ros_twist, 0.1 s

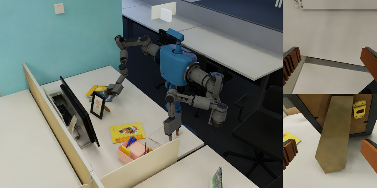R 519 -205 99, 84 44 -33, 34 -88 -32, 68. L 349 408 90, -4 17 -98, -97 -23 0, 67. Camera 1211 1300 1269, -46 -68 -56, -83 56 0

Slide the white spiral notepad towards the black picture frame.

right_twist: {linear: {x: 0.006, y: 0.007, z: -0.003}, angular: {x: 0.00, y: 0.00, z: 0.00}}
right_gripper: {position: 0.068}
left_twist: {linear: {x: 0.000, y: 0.000, z: 0.000}, angular: {x: 0.00, y: 0.00, z: 0.00}}
left_gripper: {position: 0.068}
